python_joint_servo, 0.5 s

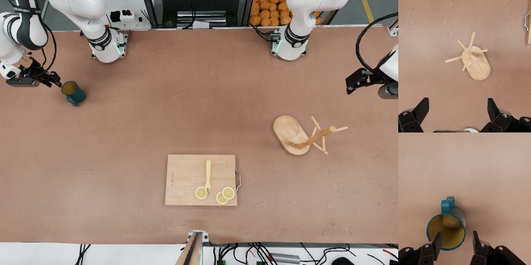R joints -15 -22 -15 -161 -4 136 -24, 305 -689 157, -2 7 -100, -5 -100 -7, 50. L joints -1 -1 -3 -92 4 88 -1, 536 516 468, -4 6 -100, -5 -100 -5, 89. Camera 872 46 1050, -34 -3 -94, -1 100 -3
right.servo_j([-0.269, -0.392, -0.269, -2.806, -0.073, 2.366, -0.415])
right.gripper.move(0.050)
left.servo_j([-0.012, -0.024, -0.053, -1.601, 0.078, 1.532, -0.024])
left.gripper.move(0.089)

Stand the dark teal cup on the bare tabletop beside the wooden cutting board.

right.servo_j([-0.292, -0.413, -0.292, -2.867, -0.102, 2.425, -0.452])
